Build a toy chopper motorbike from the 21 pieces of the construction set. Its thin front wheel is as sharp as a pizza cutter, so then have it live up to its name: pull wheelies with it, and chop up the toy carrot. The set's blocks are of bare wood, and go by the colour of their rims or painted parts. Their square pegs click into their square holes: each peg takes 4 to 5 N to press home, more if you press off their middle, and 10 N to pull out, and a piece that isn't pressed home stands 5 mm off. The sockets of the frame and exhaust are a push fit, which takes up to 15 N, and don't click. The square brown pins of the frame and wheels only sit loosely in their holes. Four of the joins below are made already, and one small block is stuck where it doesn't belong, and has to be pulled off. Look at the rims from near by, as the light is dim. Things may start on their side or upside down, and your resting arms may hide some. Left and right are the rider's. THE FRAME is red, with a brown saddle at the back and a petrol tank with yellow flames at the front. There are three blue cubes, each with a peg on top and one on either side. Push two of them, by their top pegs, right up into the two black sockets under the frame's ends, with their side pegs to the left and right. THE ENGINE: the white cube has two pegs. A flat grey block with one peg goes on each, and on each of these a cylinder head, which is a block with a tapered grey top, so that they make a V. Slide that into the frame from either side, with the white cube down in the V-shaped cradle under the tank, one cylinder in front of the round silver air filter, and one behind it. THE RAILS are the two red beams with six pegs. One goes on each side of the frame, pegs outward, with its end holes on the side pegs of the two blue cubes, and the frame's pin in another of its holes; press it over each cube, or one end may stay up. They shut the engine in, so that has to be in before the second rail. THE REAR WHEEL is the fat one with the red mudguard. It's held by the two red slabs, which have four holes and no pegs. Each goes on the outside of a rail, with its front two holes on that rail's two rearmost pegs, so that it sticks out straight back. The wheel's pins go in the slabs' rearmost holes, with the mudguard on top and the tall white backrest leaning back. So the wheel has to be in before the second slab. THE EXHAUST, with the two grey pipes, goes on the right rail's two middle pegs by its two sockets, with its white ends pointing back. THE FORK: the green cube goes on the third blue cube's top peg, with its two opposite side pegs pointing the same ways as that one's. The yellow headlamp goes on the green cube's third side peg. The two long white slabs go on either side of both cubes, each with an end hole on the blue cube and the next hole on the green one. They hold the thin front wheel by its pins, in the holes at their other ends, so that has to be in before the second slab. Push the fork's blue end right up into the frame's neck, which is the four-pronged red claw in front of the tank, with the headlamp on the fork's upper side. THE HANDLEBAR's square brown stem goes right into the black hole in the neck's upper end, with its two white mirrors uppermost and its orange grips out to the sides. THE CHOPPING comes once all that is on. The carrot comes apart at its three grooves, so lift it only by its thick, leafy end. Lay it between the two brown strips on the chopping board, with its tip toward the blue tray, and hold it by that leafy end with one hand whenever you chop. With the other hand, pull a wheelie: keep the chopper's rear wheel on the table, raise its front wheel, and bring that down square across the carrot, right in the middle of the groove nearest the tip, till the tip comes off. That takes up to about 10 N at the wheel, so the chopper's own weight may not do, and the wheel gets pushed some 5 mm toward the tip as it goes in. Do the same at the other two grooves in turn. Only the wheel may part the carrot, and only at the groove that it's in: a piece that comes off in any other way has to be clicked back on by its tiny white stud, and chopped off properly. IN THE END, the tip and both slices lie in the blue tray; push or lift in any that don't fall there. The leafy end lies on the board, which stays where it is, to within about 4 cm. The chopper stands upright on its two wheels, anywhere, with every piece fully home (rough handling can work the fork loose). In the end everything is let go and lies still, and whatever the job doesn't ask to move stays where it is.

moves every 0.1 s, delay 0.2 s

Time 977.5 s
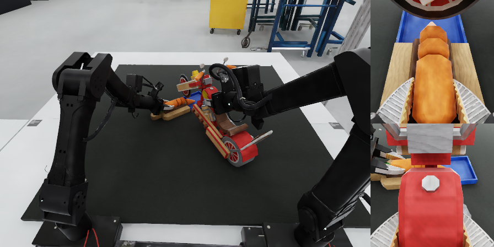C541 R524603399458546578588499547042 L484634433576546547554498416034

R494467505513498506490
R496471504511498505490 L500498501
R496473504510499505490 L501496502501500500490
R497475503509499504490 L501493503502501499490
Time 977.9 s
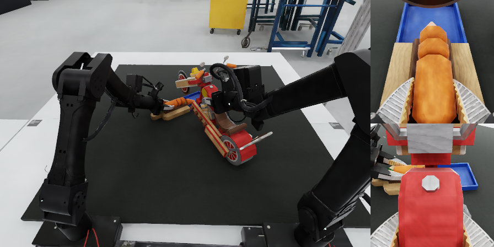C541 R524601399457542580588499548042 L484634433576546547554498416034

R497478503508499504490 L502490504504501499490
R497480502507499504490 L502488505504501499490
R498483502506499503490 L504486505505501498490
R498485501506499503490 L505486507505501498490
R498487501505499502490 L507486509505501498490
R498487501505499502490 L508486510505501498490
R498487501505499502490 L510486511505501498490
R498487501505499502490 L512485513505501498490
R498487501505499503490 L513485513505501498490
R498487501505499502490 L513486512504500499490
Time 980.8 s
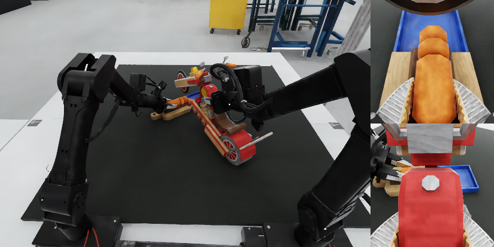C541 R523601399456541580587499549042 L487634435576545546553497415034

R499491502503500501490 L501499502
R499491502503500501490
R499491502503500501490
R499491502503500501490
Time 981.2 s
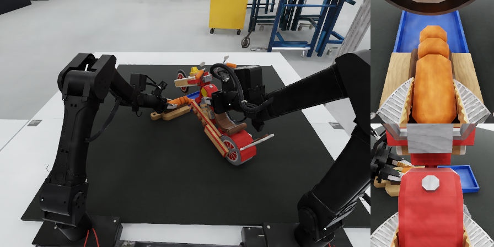C541 R523600399456541580587499549042 L487634435576545547553497415034

R499491502503500501490
R500491502503500501490
R499492502503500501490
R499494503
R499495503
R499495503
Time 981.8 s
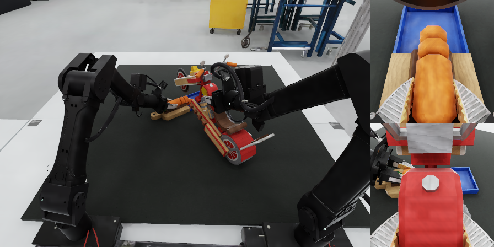C541 R523599399455540580587499549042 L488634435576545547553497415034

R499495503
R500498502501500501490
R500500501500500500490
R500504501499500499490
R501507500497500499490
R501510499496500498490
R502514499494500497490
R502516498493500496490
R502518498492500496490
R501519498492500495490
R501519499492500495490
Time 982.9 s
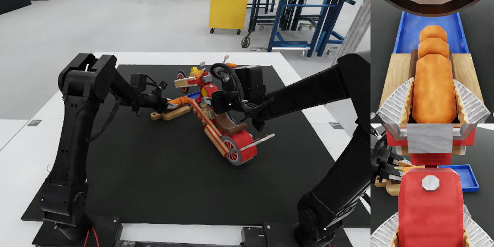C541 R524601398456543579587499549042 L488634435576545547553497415034

R502521499491500495490
R503525498490501495490
R504530496488501494490
R505535494486501493490
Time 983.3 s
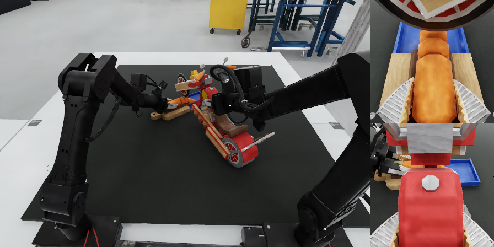C541 R524602398456545578587499549042 L488634435576545547553497415034

R505539492485501492490
R506540492484501492490
R506541491484501492490
R507544490483501491490
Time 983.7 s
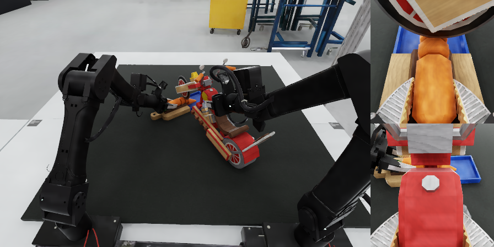C541 R524603397456546577587499549042 L488634435576545547553497415034

R507546489482501491490
R508548488481501491490
R508549488481501491490
R508551487481501490490
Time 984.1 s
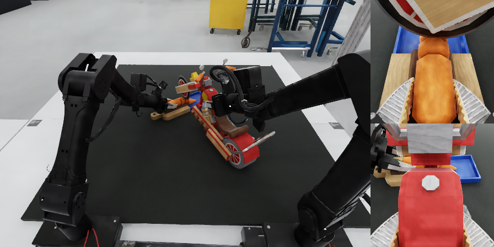C541 R524603397457547577587499549042 L488634435576545547553497415034

R509552486480501490490
R509552486480501490490
R509552486480501490490
R509551486480501490490
R508552486480501490490
R508551486481501490490
R509551486481501490490
R509551486481501490490
R508552486480501490490
R508552486480501490490
R509552486480501490490
R509551486481501490490
R508551486481501490490
R509551486481501490490
R509551486481501490490
R508551486481501490490
R509551486481501490490
R509552486480501490490
R509551486481501490490
R509551486481501490490
R509551486481501490490
R508552486480501490490
R508551486481501490490
R509551486481501490490
R509551486481501491490
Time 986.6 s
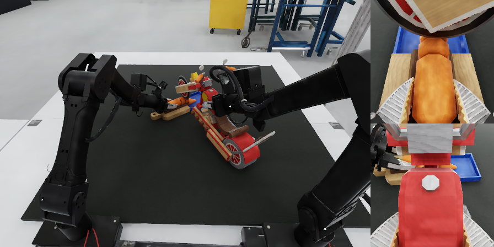C541 R524604397457547577587499550042 L488634435576545547553497415034

R509551486481501491490
R509551486481501491490
R509550486481501491490
R509552485480501490490
R509553483480501490490
R511554481480501490490
R511556480479501490490
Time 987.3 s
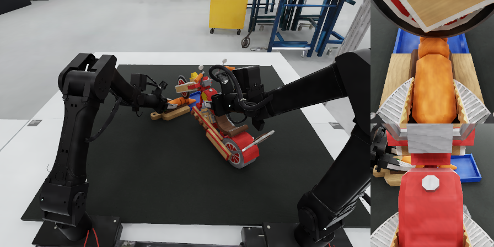C541 R524604398457547577587499549042 L488634435576545547553497415034

R512557479479501489490
R512558479478501489490
R513559478478501489490
R513561477477501489490
R513560477477501489490
R513560477477501489490
R513560477477501489490
R512560477477501489490
R512560477477501489490
R513560476477501489490
R514560475478501489490
R514559475478501489490
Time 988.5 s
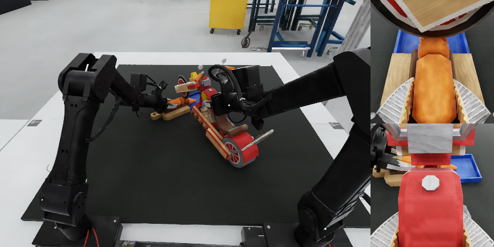C541 R524604398457548577587499549042 L487634435576545547553498416034

R513560475477501489490
R513560475477501489490
R514560475478501489490
R514560475478501489490
R514560475477501489490
R513560475477501489490
R513560475478501489490
R513560475478501489490
R514560475478501489490
R514560475478501489490
R514559475477501489490
R513560475478501489490
R513559475478501489490
R514560475477501489490
R513560475477501489490
R514559475478501489490
R513560475478501489490
R514560475478501489490
R514560475477501489490
R514560475477501489490
R513559475478501489490
R513560475478501489490
R514560475478501489490
R514560475477502489490
R514559475477502489490
R514560475477502489490
R514559475477501489490
R514559475477501489490
R514560475477501489490
R513560475477501489490
R513559475477501489490
R513560475477502489490
R514560475477502489490
R514559475477501489490
R514559475477501489490
R514560475477501489490
R513560475477501489490
R513560475477502489490
R514560475477502489490
R514559475477502489490
R514560475477501489490
R514559475477501489490
R514559475477501489490
R513560475477501489490
R513560475477501489490
R514559475477501489490
R514559475477502489490
R514559475477502489490
R514560475477501489490
R514560475477501489490
R514560475477501489490
R513559474477501489490
R513560474477501489490
R514559475477502489490
R514560475477502489490
R514559475477501489490
R515559475478502489490
R516559476478503489490
R517560477478503488490
R519559477478504488490
R519559478478504488490
R520559478478505488490
R521559479478505488490
R521559479479506487490
R522559479479506487490
R523559480479507487490
R523559480479507487490
R523559480479507487490
R523559480479507487490
R523559480479507487490
R523558480479507487490
R523558480479507487490
R523559480479507487490
R523558480479507487490
R523558480479507487490
R523558480479507487490
R524558479478507487490
R524558479478507487490
R524557478478506487490
R524557478478507486490
R524557477477506486490
R525556477477507486490
R525556476477506486490
R525555476477506486490
R525554476477506486490
R523552477478506487490
R518543480482504490490
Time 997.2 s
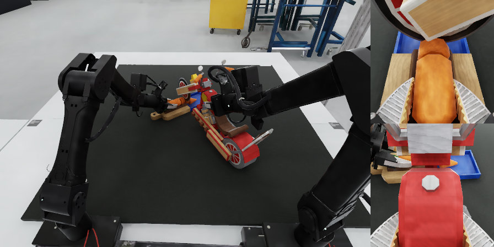C541 R525607397460553575588499547042 L487634435576545547554498416034

R518543480482504490490
R518543480482504490490
R518543480482504490490
R518543480482504490490
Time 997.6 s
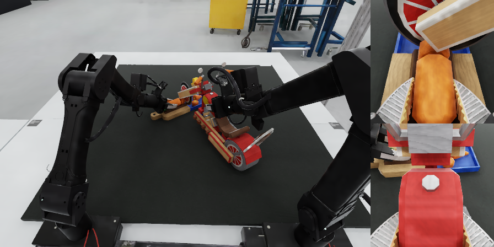C541 R525607397460553575588499547042 L487634435576545547554498416034

R518542480482504490490
R518542480482504490490
R517540481483504490490
R517540481483504490490
R517540481483504490490
R517540481483504490490
R510524488490502494490
R502508496496500498490
R500493501502500501490
R497479506507500503490
R496468508511500505490
R495457511516500507490
R494450511518500509490
R493443512521499510490
R492441511523498511490
R492439510524498511490
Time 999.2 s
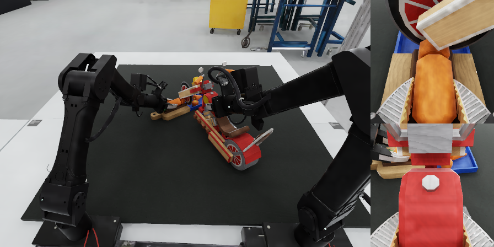C541 R526607398461552576589499546042 L487634435576545547554498416034

R491437510524497512490
R491436510524497512490
R490435509524496512490
R489434509524496512490
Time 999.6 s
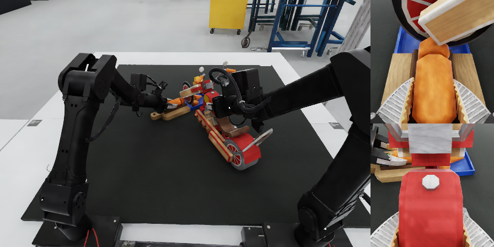C541 R526607398462549578589498545042 L487634435576545547554498416034

R489435509524495512490
R488436508523495512490
R488438508522495511490
R488440507521495511490
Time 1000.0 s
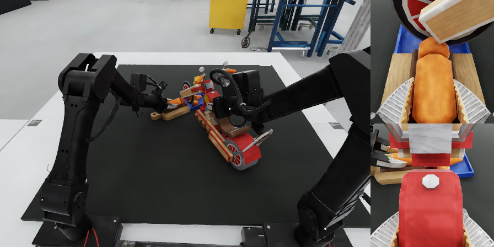C541 R526607398461547579590498544042 L487634435576545547554498416034

R487441507520494510490
R487442506520494510490
R487443506519494510490
R487445506519494510490
